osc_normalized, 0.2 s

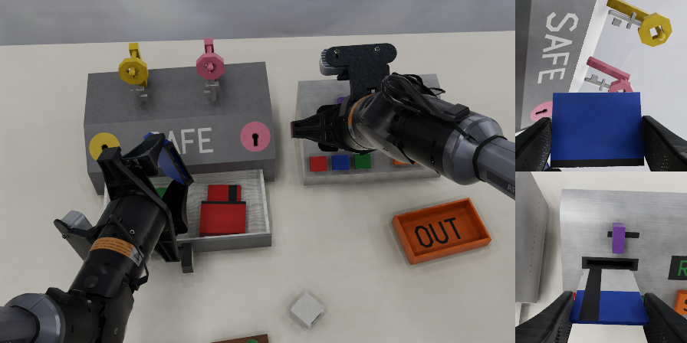R 438 -96 131, 57 3 -82, 4 -100 -1, 47. L 370 134 156, 94 -27 -21, 29 33 90, 62. Camera -16 37 729, 55 -2 -84, -4 -100 0

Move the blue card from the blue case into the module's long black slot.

[0.002, -0.001, -0.002, 0.000, 0.000, 0.000, 0.96, 0.000, 0.000, 0.000, 0.000, 0.000, 0.000, 0.56]
